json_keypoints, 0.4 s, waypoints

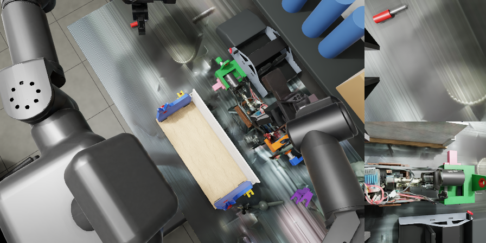R 492 -10 209, 0 34 -94, 100 2 1, 106. L 324 514 119, -17 -11 -98, -41 -89 18, 38. Camera 157 -29 1026, 10 16 -98, 84 -55 0
{"right": {"points": [491.8, -50.8, 321.7, 429.0, -11.6, 208.1, 555.2, -9.4, 209.2]}, "left": {"points": [344.4, 527.7, 236.7, 311.7, 488.4, 124.3, 335.8, 540.3, 114.2]}}

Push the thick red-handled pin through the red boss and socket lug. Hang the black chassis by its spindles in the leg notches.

{"right": {"points": [492.1, -48.0, 316.3, 429.2, -9.1, 202.7, 555.5, -6.8, 203.7]}, "left": {"points": [315.2, 608.5, 195.3, 309.1, 580.5, 75.2, 316.0, 637.8, 75.4]}}
